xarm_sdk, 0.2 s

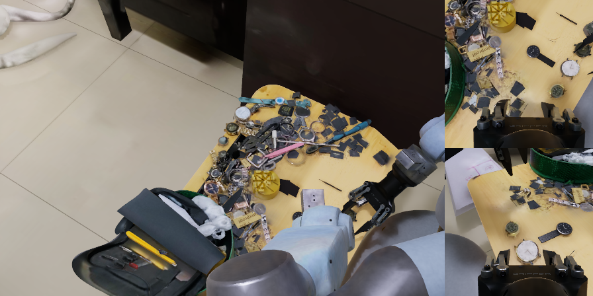R 224 0 41, 32 64 -70, 90 -44 0, 54. L 284 154 107, 16 -24 -96, -84 -55 0, 56. Camera 181 600 1149, 31 -46 -83, -83 -56 0
right.set_servo_cartesian([223.8, 0.2, 41.0, -179.9, -45.9, 63.5])
right.set_gripper_position(445)
left.set_servo_cartesian([283.9, 153.8, 106.5, -179.8, -16.8, -56.7])
left.set_gripper_position(460)

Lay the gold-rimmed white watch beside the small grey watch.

right.set_servo_cartesian([202.3, -12.6, 79.9, -179.9, -46.2, 63.5])
right.set_gripper_position(441)
left.set_servo_cartesian([284.1, 153.6, 106.6, -179.8, -16.8, -56.7])
left.set_gripper_position(466)
